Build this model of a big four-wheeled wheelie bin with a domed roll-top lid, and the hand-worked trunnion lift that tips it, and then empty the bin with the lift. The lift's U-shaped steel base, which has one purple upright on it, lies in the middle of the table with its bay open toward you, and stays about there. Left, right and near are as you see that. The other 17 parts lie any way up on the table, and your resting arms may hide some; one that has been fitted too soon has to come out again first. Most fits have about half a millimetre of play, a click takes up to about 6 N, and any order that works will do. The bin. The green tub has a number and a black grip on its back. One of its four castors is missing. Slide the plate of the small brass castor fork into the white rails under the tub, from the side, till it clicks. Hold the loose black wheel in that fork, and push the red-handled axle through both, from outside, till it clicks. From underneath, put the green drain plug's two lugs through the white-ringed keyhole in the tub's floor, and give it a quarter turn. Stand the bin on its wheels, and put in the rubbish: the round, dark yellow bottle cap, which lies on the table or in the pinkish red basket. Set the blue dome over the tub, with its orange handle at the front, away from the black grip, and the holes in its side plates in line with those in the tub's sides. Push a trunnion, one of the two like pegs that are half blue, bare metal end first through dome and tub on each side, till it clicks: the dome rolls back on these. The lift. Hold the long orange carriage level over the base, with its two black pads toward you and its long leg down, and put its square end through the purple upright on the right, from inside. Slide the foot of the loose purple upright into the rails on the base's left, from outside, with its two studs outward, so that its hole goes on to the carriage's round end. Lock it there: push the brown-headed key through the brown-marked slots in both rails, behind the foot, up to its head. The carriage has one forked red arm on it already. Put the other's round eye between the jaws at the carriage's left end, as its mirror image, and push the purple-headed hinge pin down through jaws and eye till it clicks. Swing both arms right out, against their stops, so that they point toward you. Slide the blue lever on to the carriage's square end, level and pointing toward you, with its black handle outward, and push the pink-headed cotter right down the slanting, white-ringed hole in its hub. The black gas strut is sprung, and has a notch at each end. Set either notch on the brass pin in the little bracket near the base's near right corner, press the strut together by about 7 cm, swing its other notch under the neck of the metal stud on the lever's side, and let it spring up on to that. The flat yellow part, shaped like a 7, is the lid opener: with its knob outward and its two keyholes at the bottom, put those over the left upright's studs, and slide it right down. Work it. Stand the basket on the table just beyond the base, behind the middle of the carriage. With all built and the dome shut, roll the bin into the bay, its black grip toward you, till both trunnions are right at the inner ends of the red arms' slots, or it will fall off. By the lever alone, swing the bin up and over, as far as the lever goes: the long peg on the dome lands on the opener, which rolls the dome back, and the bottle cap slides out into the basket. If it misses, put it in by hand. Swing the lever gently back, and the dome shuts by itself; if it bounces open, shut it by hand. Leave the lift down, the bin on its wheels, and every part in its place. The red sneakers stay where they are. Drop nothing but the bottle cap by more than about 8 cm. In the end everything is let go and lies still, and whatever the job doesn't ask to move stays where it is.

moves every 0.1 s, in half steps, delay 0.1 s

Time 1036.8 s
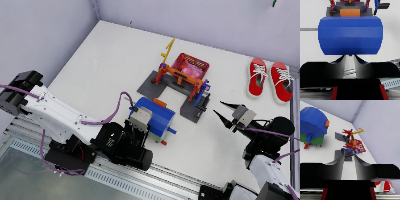C559 R562657339429499570561450561036 L497675326546548575585499448027

L500504496
L500504496
L500504496
L500504496
L500504496
L500504494
L500504494
L500504494
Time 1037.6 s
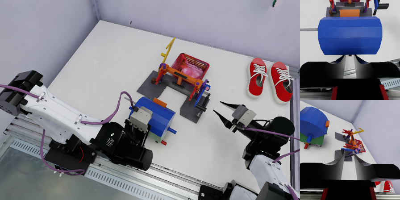C559 R562657339429499570561450561036 L497675326547548574585499447027

L500504494
L500504496
L500504496
L500504496
L500504496
L500504496
L499504496
L499502496
hold
hold
L499504498
L499504498
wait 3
L499502498498500501474
L499500498500500500474
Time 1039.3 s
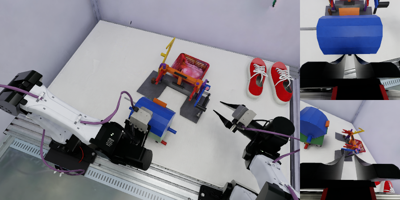C559 R562657339429499570561450561036 L497676326547549574585499447018

L502500499500500500483
L500500500500500500492
L500500500500500500491
L500500500500500500491
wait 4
L504500505
L508500510
